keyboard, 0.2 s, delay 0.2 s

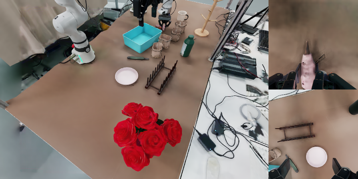R 55 276 564, 9 100 0, -64 5 -77, 88. L 314 757 1373, 0 100 0, -95 0 30, 30. Camera 776, -1 81 58, 100 2 0

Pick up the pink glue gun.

R> d4 f11 w23 k1 q2 j1 L> d1 r1 q8 x30
